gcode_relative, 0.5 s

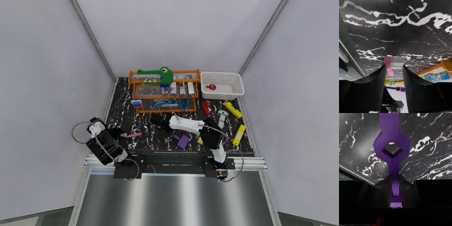R 186 25 73, 19 3 -98, 84 -53 15, 16. L 168 371 55, 13 -21 -97, 96 26 7, 35. Camera -152 17 975, 49 2 -87, 3 -100 -1

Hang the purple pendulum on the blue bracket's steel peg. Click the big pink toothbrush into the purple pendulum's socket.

T1 G91 G1 X11.6 Y2.9 Z20.1 A5.7 B-7.3 C-9.4 S0.0
T2 G91 G1 X17.6 Y-23.1 Z68.1 A0.9 B-11.5 C-4.0 S0.0
